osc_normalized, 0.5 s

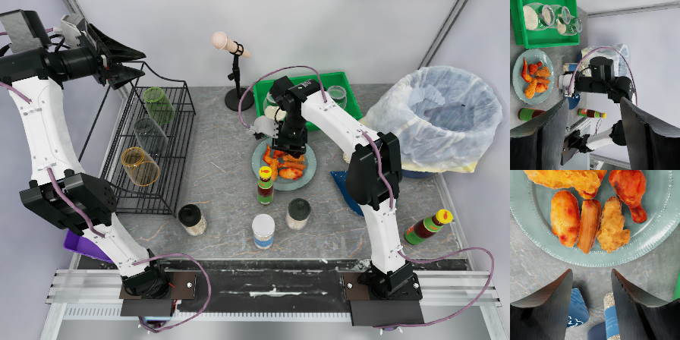R 384 -87 112, 3 15 -99, 100 -7 2, 38. L 422 301 419, 67 -68 -30, 1 -39 92, 48. Camera -115 15 860, 50 3 -87, 1 -100 -3

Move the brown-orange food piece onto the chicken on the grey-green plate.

done
